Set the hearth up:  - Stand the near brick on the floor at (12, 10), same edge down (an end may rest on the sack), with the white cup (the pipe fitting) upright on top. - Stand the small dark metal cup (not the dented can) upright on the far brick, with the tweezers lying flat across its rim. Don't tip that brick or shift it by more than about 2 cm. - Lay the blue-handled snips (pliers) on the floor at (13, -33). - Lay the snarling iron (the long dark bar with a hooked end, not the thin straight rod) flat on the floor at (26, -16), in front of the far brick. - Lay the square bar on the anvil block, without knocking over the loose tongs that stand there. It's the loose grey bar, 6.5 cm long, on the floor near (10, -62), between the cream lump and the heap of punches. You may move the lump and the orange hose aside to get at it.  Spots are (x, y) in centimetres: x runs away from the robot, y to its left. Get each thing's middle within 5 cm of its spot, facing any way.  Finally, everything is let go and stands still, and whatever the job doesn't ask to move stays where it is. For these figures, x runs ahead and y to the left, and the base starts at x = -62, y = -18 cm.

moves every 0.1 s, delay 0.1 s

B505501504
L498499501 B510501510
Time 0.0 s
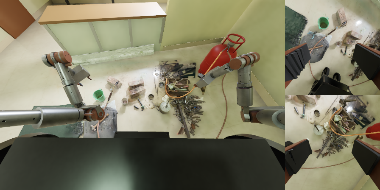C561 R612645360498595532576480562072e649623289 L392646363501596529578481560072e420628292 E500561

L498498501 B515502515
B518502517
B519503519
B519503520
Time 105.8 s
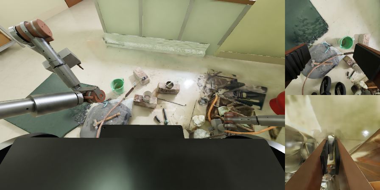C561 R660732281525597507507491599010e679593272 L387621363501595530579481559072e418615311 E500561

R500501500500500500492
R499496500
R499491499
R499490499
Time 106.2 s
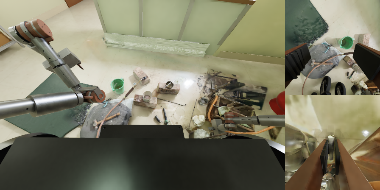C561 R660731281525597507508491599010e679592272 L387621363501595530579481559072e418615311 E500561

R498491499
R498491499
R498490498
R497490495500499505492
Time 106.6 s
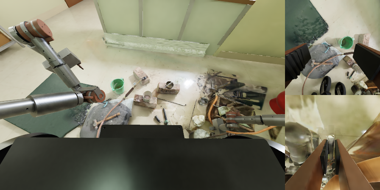C561 R660727281525597507508491599010e681588272 L387621363501595530579481559072e418615311 E500561

R495491493500499509492
R498490491500499508492
R498490491500499508492
R499489492500500504492
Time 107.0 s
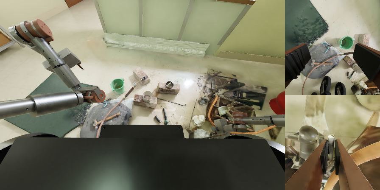C561 R658723278513599509508490599010e684581270 L387621363501595530579481559072e418615311 E500561

R500489493
R498488495
R498487496
R500487498
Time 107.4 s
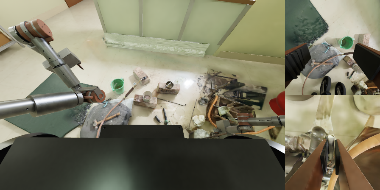C561 R657717275511599508508491599010e686576269 L387621363501595530579481559072e418615311 E500561

R500487500
R500487500
R499487500
R500487499
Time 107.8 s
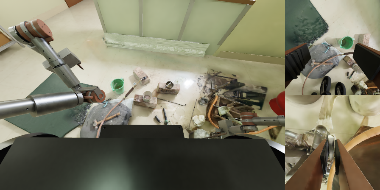C561 R657712275511599508508491599010e687571269 L387621363501595530579481559072e418615311 E500561

R500487499
R500493500
hold
hold
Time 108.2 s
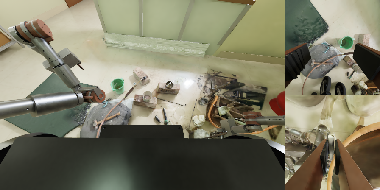C561 R657708275511599508508491599010e688568268 L387621363501595530579481559072e418615311 E500561

hold
R499499501500507500492
R498499502499515500492
R498499503499517500492
R497499504499516500492
